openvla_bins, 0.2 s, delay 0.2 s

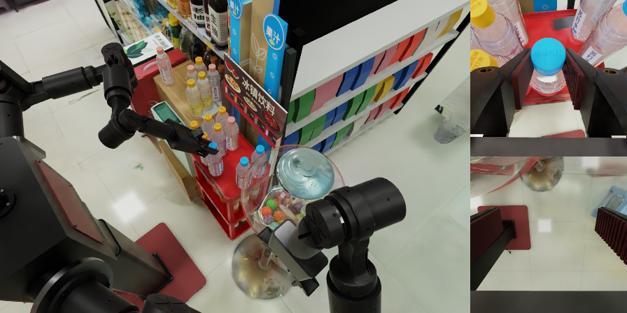R 109 257 643, 0 49 87, 64 67 -38, 86. L -85 -31 988, 49 17 85, 50 75 -44, 29. Camera 1038, -1 -51 -86

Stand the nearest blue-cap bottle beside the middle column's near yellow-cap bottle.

128 128 128 128 128 128 255 128 129 131 128 128 128 148
